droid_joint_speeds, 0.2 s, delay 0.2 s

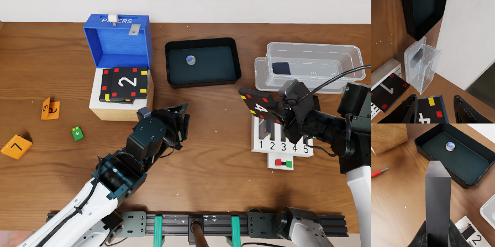R joints -8 62 55 -45 -40 -45, 287 -183 244, 57 56 -60, 74 -66 9, 14. L joints -40 60 35 1 -4 -118, 288 37 218, 76 -51 -40, 54 15 83, 32. Camera 62 33 786, 32 0 -95, 1 -100 0

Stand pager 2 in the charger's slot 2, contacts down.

[-0.03, 0.25, 0.36, -0.40, 0.44, 0.34, 1.00, -0.27, 0.25, -0.22, 0.50, -0.95, 0.05, 0.64]
